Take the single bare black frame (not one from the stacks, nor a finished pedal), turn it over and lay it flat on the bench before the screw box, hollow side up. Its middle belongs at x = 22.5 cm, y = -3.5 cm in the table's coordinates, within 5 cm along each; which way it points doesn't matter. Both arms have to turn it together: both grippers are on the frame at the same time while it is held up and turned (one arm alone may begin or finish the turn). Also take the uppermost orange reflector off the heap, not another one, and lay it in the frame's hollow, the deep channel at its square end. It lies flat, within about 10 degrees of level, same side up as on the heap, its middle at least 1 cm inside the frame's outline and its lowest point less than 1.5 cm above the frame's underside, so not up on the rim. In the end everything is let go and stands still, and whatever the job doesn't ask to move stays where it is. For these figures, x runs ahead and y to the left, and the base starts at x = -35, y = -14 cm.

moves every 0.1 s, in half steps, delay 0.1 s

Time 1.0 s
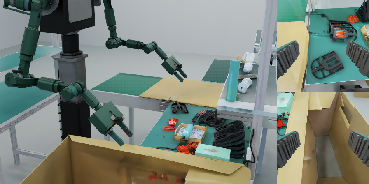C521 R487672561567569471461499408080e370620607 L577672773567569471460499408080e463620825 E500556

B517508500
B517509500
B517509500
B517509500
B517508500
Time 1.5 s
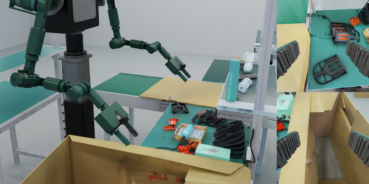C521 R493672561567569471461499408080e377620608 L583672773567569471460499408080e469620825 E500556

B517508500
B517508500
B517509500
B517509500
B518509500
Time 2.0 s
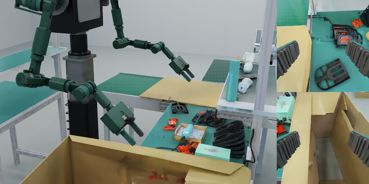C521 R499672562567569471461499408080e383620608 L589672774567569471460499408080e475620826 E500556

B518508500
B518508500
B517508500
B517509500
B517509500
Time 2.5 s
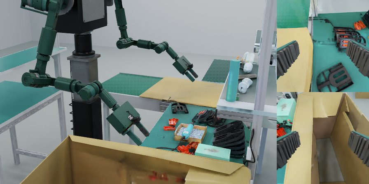C521 R506672562567569471461499408080e389620608 L595672774567569471460499408080e481620826 E500556

B517509500
B517508500
B517508500
B517508500
B517509500
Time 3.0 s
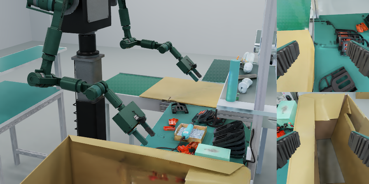C521 R512672562567569471461499408080e395620608 L601672774567569471460499408080e487620826 E500556

B518509500
B518509500
B518508500
B517508500
B517508500
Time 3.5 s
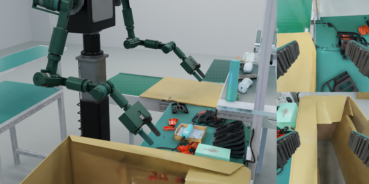C521 R518672562567569471461499408080e401620609 L608672774567569471460499408080e494620826 E500556

B517509500
B517509500
B517509500
B517509500
B517508500
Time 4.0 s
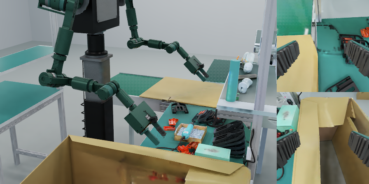C521 R524672563567569471461499408080e407620609 L614672775567569471460499408080e500620827 E500556

B518508500
B518508500
B518508500
B517509500
B517509500
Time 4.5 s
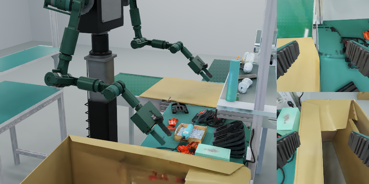C521 R530672563567569471461499408080e414620609 L620672775567569471460499408080e506620827 E500556

B517509500
B517508500
B517508500
B517508500
B517509500
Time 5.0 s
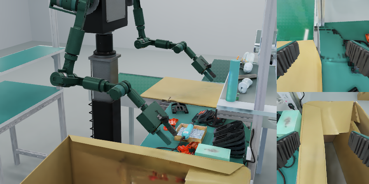C521 R537672563567569471461499408080e420620610 L626672775567569471460499408080e512620827 E500556

B517509500
B518509500
B518508500
B518508500
B517508500
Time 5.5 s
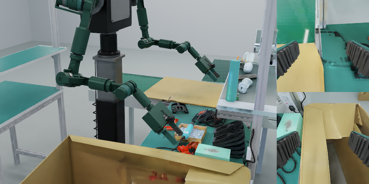C521 R543672563567569471461499408080e426620610 L632672776567569471460499408080e518620827 E500556

B512507500
B508505500
hold
hold
hold
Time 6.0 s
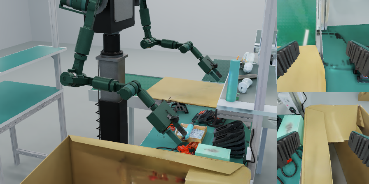C521 R547672564567569471461499408080e429620609 L636672776567569471460499408080e522619830 E500556

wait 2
R495478519514496498500 L468498507505512502494
R491456541527492497500 L438496513511526506494
R487434557540488497492 L407498521515538511486
R484420572550484495492 L390494522519546514488
R486414577552484494490 L384498524521548515484
R489414578552484494493 L389496524521550513488
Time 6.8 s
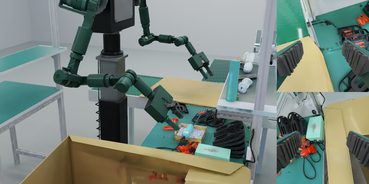C521 R544658578571571502471532410072e426617599 L616669779550577461434505425063e521615848 E500556

R494414578552482494491 L393494525521550513484
R497414577552484496493 L395494524521548513488
R501414582554484495491 L398494521521550513488
R504412583553484493493 L401494522521550513493
R508412583552484494492 L405494522521548513500
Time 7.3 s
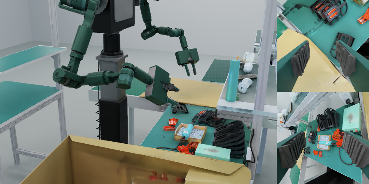C521 R543635600570555545486573433059e429615592 L588668784521589460407506464042e527605867 E500556

R513410583552484494494 L407494521521548513500
R515410584553484493500 L427494517515538509500
R516410586553484493500 L448496511511528506500
R521410589553484493500 L474498506506514504500
R526410589553484493500 L496498500
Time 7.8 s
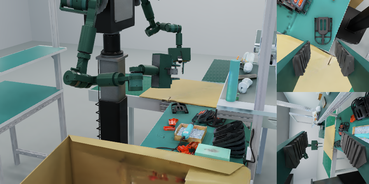C521 R546612622564522574497597474053e439617596 L568667788500595470400499498041e535600872 E500556

R523426571542486496500
R517446551531490496500
R508474525516496498500
R503492507
hold
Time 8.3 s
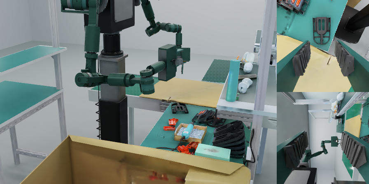C521 R551599637557497582502600503053e448619606 L568667788499595470400499499041e535600872 E500556

hold
R500514500e499514498 L500514500e500514500
R500528500e499528498 L500528500e500528500
R500536500e502536499 L500536500e500536500
R500536500e502536499 L500536500e500536500
R500536500e502536499 L500536500e500534500
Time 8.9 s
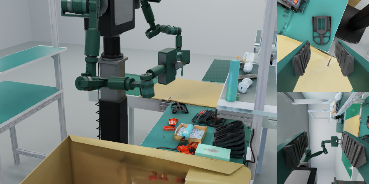C521 R550604637557497582502600503053e448623606 L568672788500595470400499499041e535605872 E500556

R500536500e502536499 L500536500e500534500
R500536500e502536499 L498536501e500536500
R500536500e502536499 L500536500e500536500
R500536500e502536499 L500536500e500536500
R500534500e502534499 L501536502e500536500
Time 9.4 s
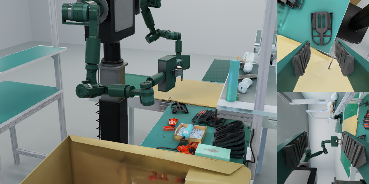C521 R550613637557497582502600503053e448632606 L568680788500595470400499499041e535614872 E500556

R500536500e502534499 L500536500e500536500
R500536500e502536499 L500536500e500536500
R500536500e502536499 L500536500e500536500
R500536500e502536499 L498536501e500536500
R500536500e502536499 L498536501e500536500
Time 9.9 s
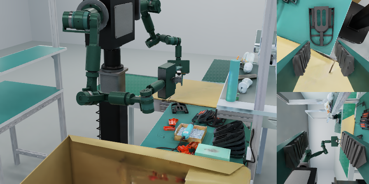C521 R550621636557497582501600503053e448641606 L568689788500595470400499499041e535622872 E500556

R500536500e502534499 L500536500e500536500
R500536500e502534499 L500536500e500536500
R500536500e502534499 L500536500e500536500
R500536500e502536499 L500536500e500536500
R500536500e501536497 L500536500e500536500
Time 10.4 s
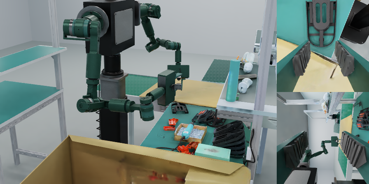C521 R550630636557497582501600503053e448649606 L568698788500595470400499499041e535631872 E500556

R500524500e502524499 L500524500e500524500
R500512500e502512499 L500512500e500512500
R500506500e502506499 L500506500e500506500
R500506500e502508499 L498506501e500508500
R503506501e504510498 L500506500e503510501
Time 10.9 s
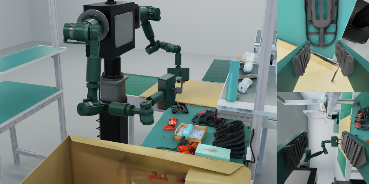C521 R551634636557497582501600503053e448653606 L568702788500595470400499499041e535635872 E500556

R503506501e503512497 L500506500e503510501
R500506500e501508497 L500506500e500508500
R500504500e502506499 L500506500e500506500
R500506500e502508499 L500506500e502508499
R500506500e502510499 L500506500e503508501
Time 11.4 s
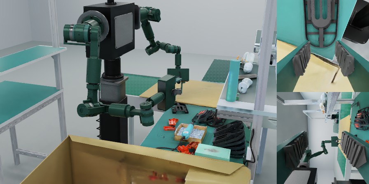C521 R551635636557497582501600503053e448654606 L568703788500595470400499499041e535636872 E500556

R500506500e502512499 L500506500e503510501
R500506500e502510499 L500508500e500508500
R500504500e502506499 L498506501e500506500
R500506500e502508499 L500506500e501508502
R500506500e501510497 L500506500e503510501
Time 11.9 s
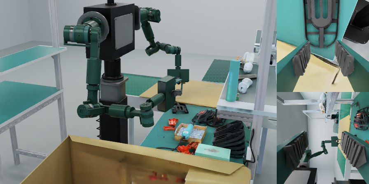C521 R551636636557497582501600503053e448656606 L569705788500595470400499499041e535637872 E500556

R500506500e501512497 L500506500e503512501
R500508500e502510499 L500506500e502510499
R500506500e502506499 L500504500e500506500
R500504500e502508499 L498506501e503508501
R500504500e502510499 L500506500e503508501
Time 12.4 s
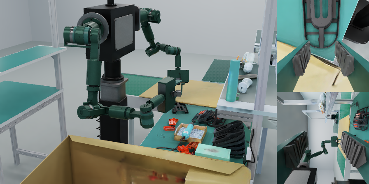C521 R551638636557497582501600503053e448657606 L568706788500595470400500499041e535638872 E500556

Re502510499 Le503508501
Re502506499 Le500506500
Re502502499 Le500502500
Re502502499 Le500500500
Re502502499 Le500500500
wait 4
L502522495
L506542489500502500500
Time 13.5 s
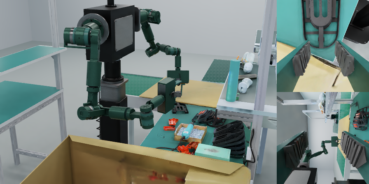C521 R551638636557497582501600503053e448658606 L569707788500595470400499499041e535640871 E500556

L506554482
L505558481
L502546484
L502532488
L501520491
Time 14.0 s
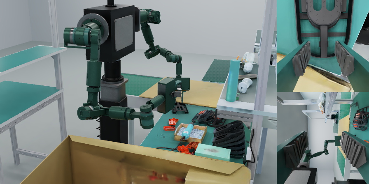C521 R551638636557497582501600503053e448658606 L570720785500596470400499499041e534643867 E500556

L500514496
L499506498
hold
L500502500500500500460
L500502500500500500460
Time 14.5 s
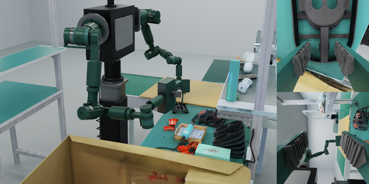C521 R551638636557497582501600503053e448658606 L570722784500596470400499499036e534644866 E500556

L500500500500502500469
L500500500500500500481
L500502500500500500487
L500502500500500500487
L500500500500500500487
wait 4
R501502513502500499500 L500482500
R504504524506500498500 L499464498
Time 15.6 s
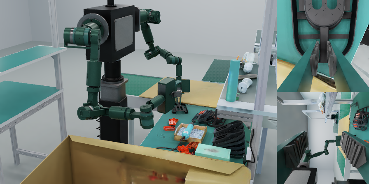C521 R551638636557497582502600503053e448658606 L570721784500595470400500500014e534644866 E500556

R505506537509500496500 L498436490499496503490
R505506543511500495500 L498414484496490506490
R506504547511500495500 L496396469493486509490
R508504546513500495500 L492388460490482513490
R508506546515500494500 L489390448487476516490
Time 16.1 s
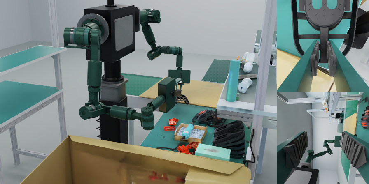C521 R552639647556487582506599512053e449659616 L568700779497594467401493492014e539644863 E500556

R506506547516500496500 L486394441486474519490
R506504547517500495500 L486398430484472519490
R508504544517498493500 L484402424485470521490
R509504542517498493500 L481406417483468522490e526526396
R507502538518500492500 L480410411483468522490e519524388
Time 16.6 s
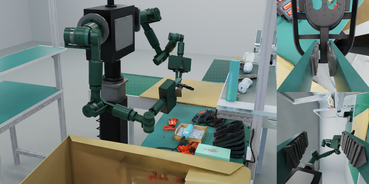C521 R554641658555473579511596525053e450659628 L564673762491588453410473466014e548649846 E500556

R508502536518500492500 L476418406483466522490
R508502531517500495500 L475422402481466523490
R507500527517500495500 L473430399481466523490
R506502526518500492500 L471436393482466525490
R507496523518500492500e520498511 L470440391482466525490e449506365
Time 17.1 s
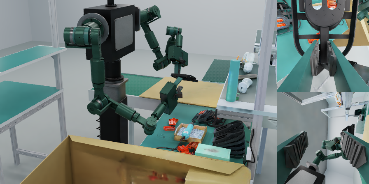C521 R556642667553457573517590541053e454656636 L559653736491577437434448446014e546653815 E500556

R508498520518500492500e520506507 L469446389481466523490e444506376
R507500517516500491500 L464458385484468524490
R507500517517498493500 L466466386485468521490
R506498510515500494500 L470474402485474517490
R505500507511500495500 L477484423490480513490e489498485
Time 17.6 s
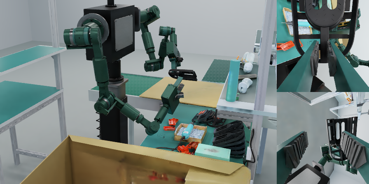C521 R558642672550443565523581554053e460655639 L550641707497565424465429440014e533653791 E500556

R504500505507500497500 L485492448493488509490e519498503
R503498503506500498500 L491498467495494504490
Re502502490 L496500484
Re498504490 L498500494e512500502
Le514500503
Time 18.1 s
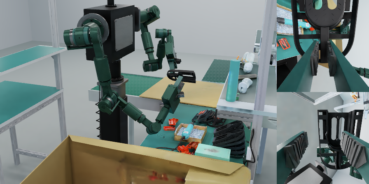C521 R558641673548437562524577559053e464653639 L547640697500562421475424440014e531652789 E500556

hold
hold
hold
hold
R508492510
R517480519
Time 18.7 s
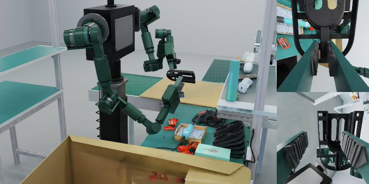C521 R559641673548438562525577559053e464653639 L547640697500562421475424440014e532652790 E500556

R521472526
R524470527501500497500
R518478523
R513484516
R508490510e494504492
